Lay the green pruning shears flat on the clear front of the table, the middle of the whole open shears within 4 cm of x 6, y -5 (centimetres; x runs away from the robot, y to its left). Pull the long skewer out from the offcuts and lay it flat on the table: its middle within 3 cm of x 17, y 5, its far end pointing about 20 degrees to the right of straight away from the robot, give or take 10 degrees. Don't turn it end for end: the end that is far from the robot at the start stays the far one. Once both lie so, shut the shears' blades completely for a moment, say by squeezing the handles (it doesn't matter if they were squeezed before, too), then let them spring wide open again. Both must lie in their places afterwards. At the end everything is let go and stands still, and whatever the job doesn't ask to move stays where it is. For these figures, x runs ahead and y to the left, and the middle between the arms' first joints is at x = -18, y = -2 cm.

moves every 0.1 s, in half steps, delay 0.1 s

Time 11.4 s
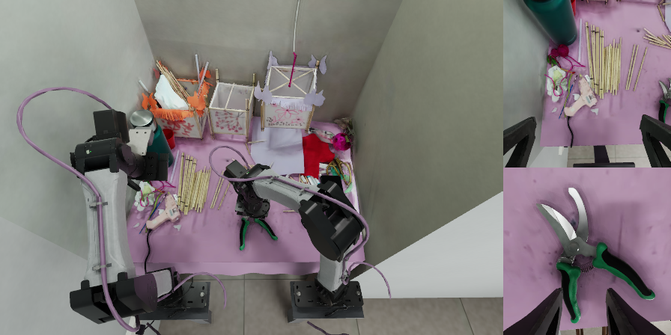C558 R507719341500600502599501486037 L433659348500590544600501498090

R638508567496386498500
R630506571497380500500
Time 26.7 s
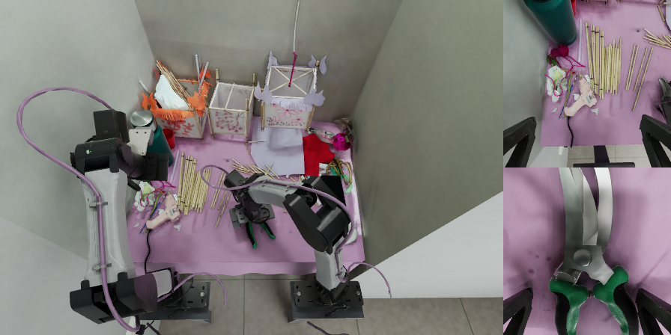C558 R503732338501600500596499527089 L433659348500590544600501498090

hold
hold
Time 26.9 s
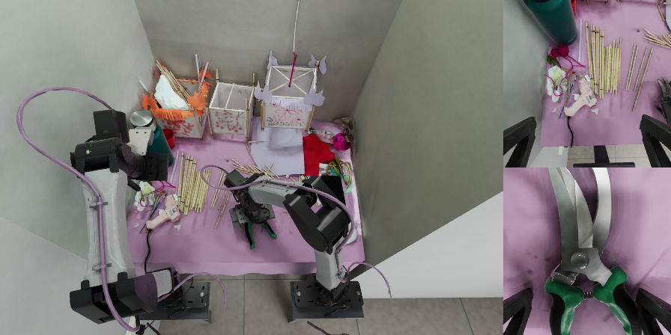C558 R503732338501600500596499527089 L433659348500590544600501498090

hold
R497476500
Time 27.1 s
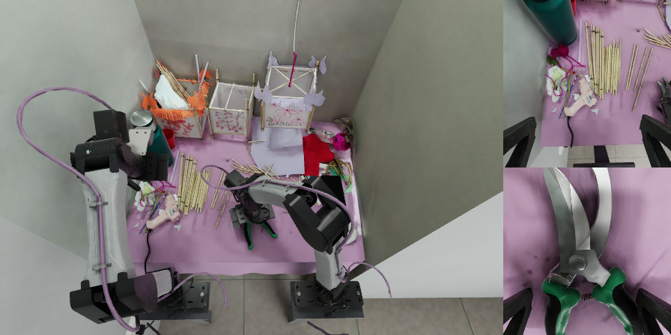C558 R503732338501600500596499527089 L433659348500590544600501498090

R497454500
R503420500
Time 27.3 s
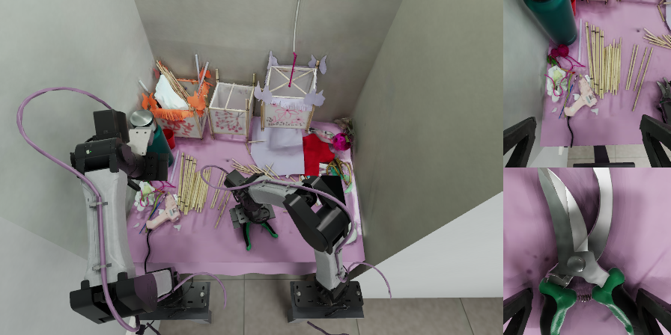C558 R504732338502600500596498527089 L433659348500590544600501498090

R504390502504502504500
R536374498517510507500
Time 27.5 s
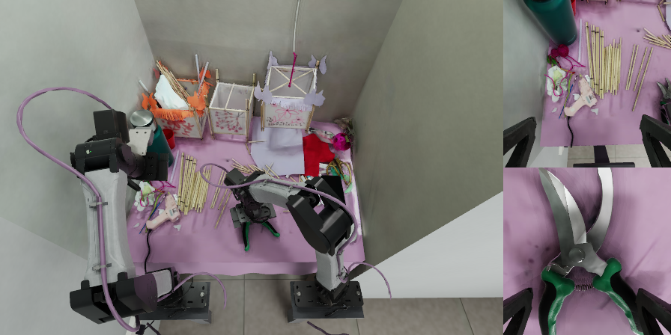C558 R504727338502600500596498527089 L433659348500590544600501498090

R572374487525518507500
R603388478530524503500
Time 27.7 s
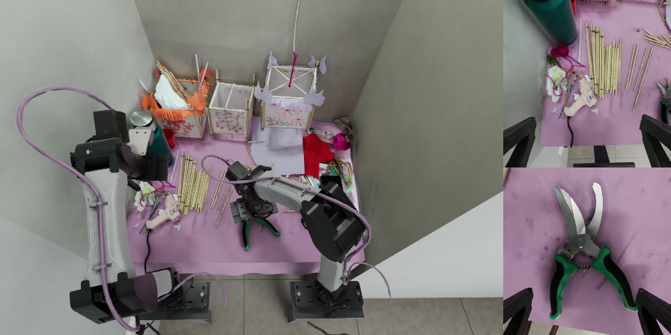C558 R506717338498600505597501526089 L433659348500590544600501498090

R615404475533528500500
R594432483527524497500
